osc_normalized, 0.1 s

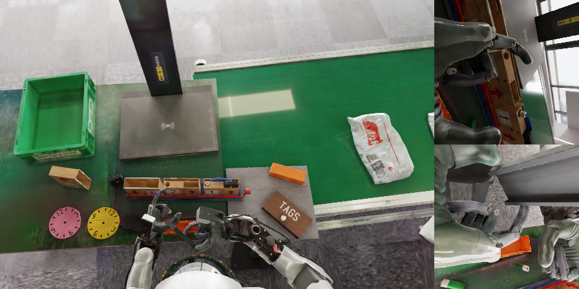R 240 53 200, -74 67 -5, 64 68 -36, 53, tips 22 105 123, 23 168 124, 2 108 56, -15 114 66, -36 110 60. L 369 125 183, 38 -92 11, -91 -39 -12, 92, tips 24 -93 133, 22 -200 119, 2 -109 60, -15 -115 69, -37 -114 64. Camera 73 -34 1300, 43 -1 -90, -3 -100 -1

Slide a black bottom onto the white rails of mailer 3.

[0.021, 0.001, 0.048, 0.049, 0.090, 0.002, 0.82, 0.000, 0.000, 0.000, 0.000, 0.000, 0.000, 0.000, 0.000, 0.000, 0.000, 0.000, 0.000, 0.000, 0.000, 0.000, 0.000, 0.000, 0.000, 0.000, 0.000, 0.000, -1.00, 0.000, 0.000, 0.000, 0.000, 0.000, 0.000, 0.000, 0.000, 0.000, 0.000, 0.000, 0.000, 0.000, 0.000, 0.000]
